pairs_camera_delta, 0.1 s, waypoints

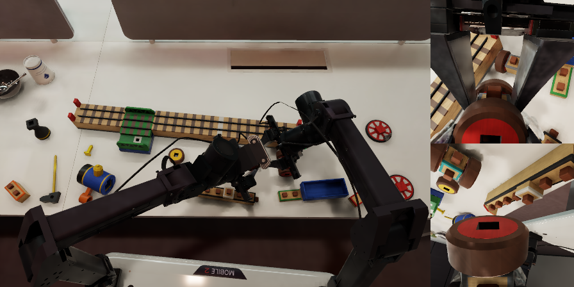R 113 39 764, -73 41 55, 38 91 -17, 31. L 89 46 744, 64 -14 75, 41 89 -18, 51. Camera 878, 0 -44 -90

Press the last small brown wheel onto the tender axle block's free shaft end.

R: position x=+0 y=+1 z=+0 rotation rx=-0.4 ry=-0.3 rz=+0.2 grip=-31 | L: position x=-1 y=+1 z=+0 rotation rx=+0.1 ry=-0.4 rz=+0.2 grip=-41
